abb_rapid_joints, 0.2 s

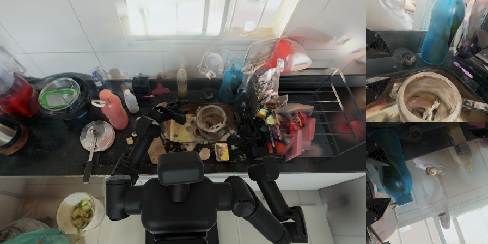R joints 41 -41 -32 -152 21 21 18, 447 -315 268, 98 17 -10, 15 -32 94, 56. L joints -28 12 -28 -109 -49 7 -66, 545 -53 147, 53 -66 -53, -60 15 -79, 41. Camera -101 -14 1185, 46 -1 -89, -2 -100 0
T_ROB_R: MoveAbsJ [40.8,-40.9,-32.3,-151.5,20.8,21.4,17.7], vmax, fine, tool0;
T_ROB_R: g_MoveTo 56.1;
T_ROB_L: MoveAbsJ [-28.3,11.8,-28.0,-108.9,-48.6,7.3,-66.2], vmax, fine, tool0;
T_ROB_L: g_MoveTo 40.7;

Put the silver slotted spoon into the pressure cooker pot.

T_ROB_R: g_MoveTo 56.2;
T_ROB_L: MoveAbsJ [-18.5,12.5,-14.4,-115.7,-39.9,18.7,-68.5], vmax, fine, tool0;
T_ROB_L: g_MoveTo 41.6;
